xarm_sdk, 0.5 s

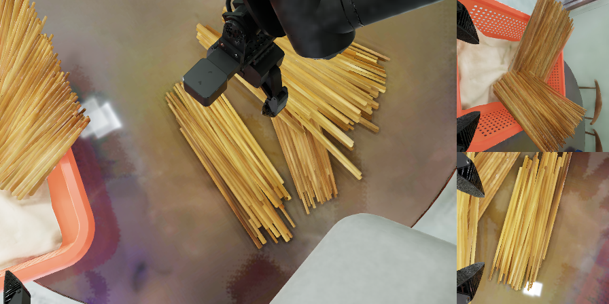R 419 -142 99, -8 14 -99, 96 27 -4, 92. L 373 345 203, 79 -20 -59, -26 -97 -2, 92. Camera 192 33 989, 17 -11 -98, -54 -84 0
right.set_servo_cartesian([418.6, -142.4, 98.9, -177.4, -9.2, 105.1])
right.set_gripper_position(844)
left.set_servo_cartesian([372.7, 344.6, 202.7, -178.1, -54.1, -16.5])
left.set_gripper_position(850)

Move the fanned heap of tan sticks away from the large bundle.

right.set_servo_cartesian([446.5, -172.3, 101.3, -177.1, -9.1, 83.5])
